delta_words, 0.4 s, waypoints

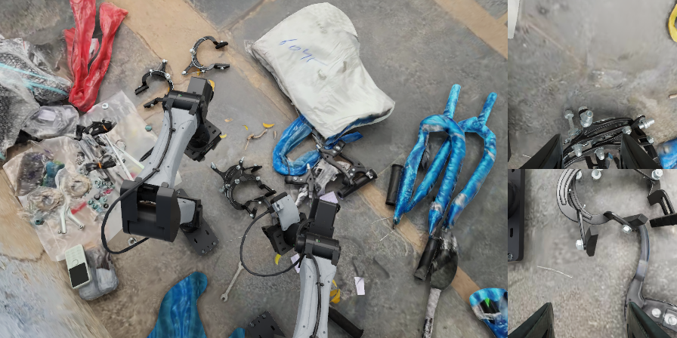R 49 947 113, -51 79 33, 79 29 53, 47. L -132 942 313, 8 99 -10, 66 3 75, 39. Camera 1068, 0 96 27, 100 0 0

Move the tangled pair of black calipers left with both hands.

R left 9 up 3 away 10 tipaway 3 ccw 3 tipleft 2 open 1 L right 15 up 8 near 30 tipnear 2 ccw 3 tipright 5 open 1
